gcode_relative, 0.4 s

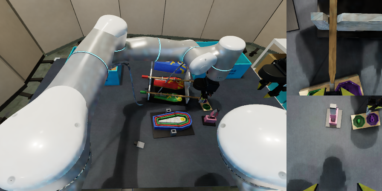R 507 -524 273, 0 0 -100, 100 -1 0, 47. L 628 -355 71, 0 1 -100, 99 -14 0, 17. Camera 141 35 736, 61 -2 -79, -3 -100 0

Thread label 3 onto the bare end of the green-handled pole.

T1 G91 G1 X0.1 Y0.2 Z-0.2 A0.1 B0.2 C0.0 S47.7
T2 G91 G1 X2.4 Y12.9 Z0.1 A0.0 B0.0 C0.0 S0.0
